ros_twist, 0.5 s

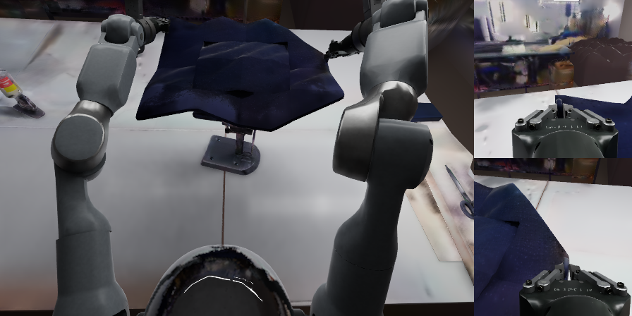R 738 -332 511, 68 11 -73, 15 -99 -1, 10. L 948 202 504, 92 -22 -31, -24 -97 0, 11. Camera 2 -4 972, 58 -5 -81, -2 -100 4

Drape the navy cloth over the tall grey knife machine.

right_twist: {linear: {x: 0.007, y: -0.009, z: -0.001}, angular: {x: 0.00, y: 0.00, z: 0.03}}
right_gripper: {position: 0.000}
left_twist: {linear: {x: -0.008, y: 0.009, z: -0.010}, angular: {x: 0.03, y: 0.15, z: 0.16}}
left_gripper: {position: 0.000}
